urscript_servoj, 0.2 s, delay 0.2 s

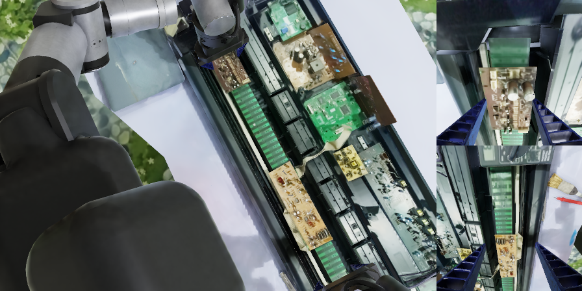R joints -25 -46 25 -106 -52 87 36, 333 -220 161, 7 9 -99, -100 0 -7, 77. L joints -23 46 -20 -72 56 70 -6, 357 353 69, 7 -8 -99, 100 -1 7, 69. Camera 151 -15 1227, 8 15 -99, 89 -45 0
servoj([-0.4337, -0.8009, 0.4321, -1.8520, -0.9057, 1.5176, 0.6340]) # right
rq_move(64) # right
servoj([-0.3962, 0.8055, -0.3459, -1.2579, 0.9759, 1.2293, -0.0977]) # left
rq_move(85) # left

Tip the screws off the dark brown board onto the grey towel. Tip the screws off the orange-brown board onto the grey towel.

rq_move(61) # right
servoj([-0.4007, 0.7921, -0.3485, -1.2298, 0.9801, 1.2126, -0.0802]) # left
rq_move(48) # left
